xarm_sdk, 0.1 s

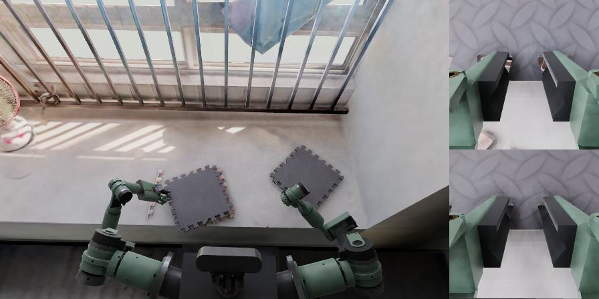R 406 -338 37, 36 -35 -86, -68 -73 0, 24. L 389 329 54, 20 -45 -87, -91 -40 0, 25. Camera -107 -1 1380, 51 3 -86, 4 -100 -1
right.set_servo_cartesian([406.5, -337.7, 37.0, 179.7, -30.2, -42.9])
right.set_gripper_position(271)
left.set_servo_cartesian([388.8, 329.2, 54.3, 179.7, -29.6, -66.0])
left.set_gripper_position(281)

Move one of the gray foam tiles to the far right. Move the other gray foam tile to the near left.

right.set_servo_cartesian([406.5, -337.7, 59.8, 180.2, -30.3, -42.8])
right.set_gripper_position(0)
left.set_servo_cartesian([389.8, 329.1, 78.2, 180.1, -29.8, -66.1])
left.set_gripper_position(0)
